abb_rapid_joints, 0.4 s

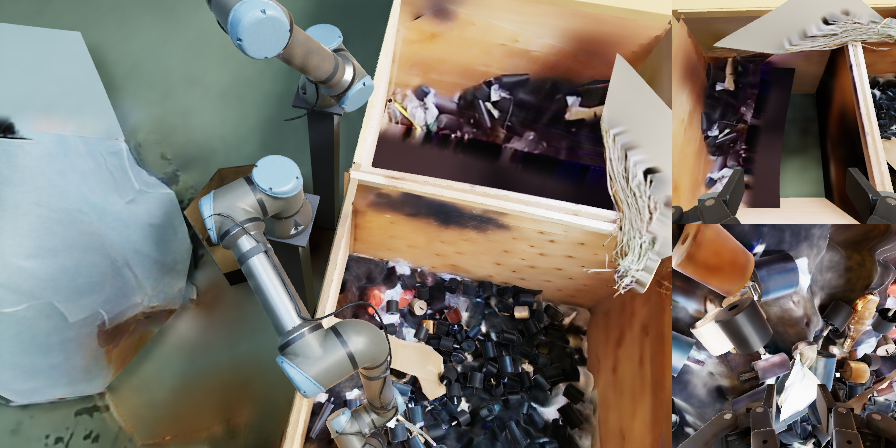R joints -136 -188 -62 -37 118 -233, 391 -650 418, 14 53 -84, -8 85 52, 40. L joints -45 -55 -110 -85 72 41, 378 293 1347, 48 0 -88, -1 -100 0, 87. Camera 286 -849 2229, -10 43 -90, 98 22 0
T_ROB_R: MoveAbsJ [-136.3,-187.8,-62.4,-37.0,118.4,-232.9], vmax, fine, tool0;
T_ROB_R: g_MoveTo 39.5;
T_ROB_L: MoveAbsJ [-45.3,-54.7,-110.2,-84.5,71.9,41.4], vmax, fine, tool0;
T_ROB_L: g_MoveTo 87.2;

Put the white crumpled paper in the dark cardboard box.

T_ROB_R: MoveAbsJ [-135.3,-191.5,-60.1,-35.0,118.7,-231.8], vmax, fine, tool0;
T_ROB_R: g_MoveTo 39.8;
T_ROB_L: g_MoveTo 87.3;
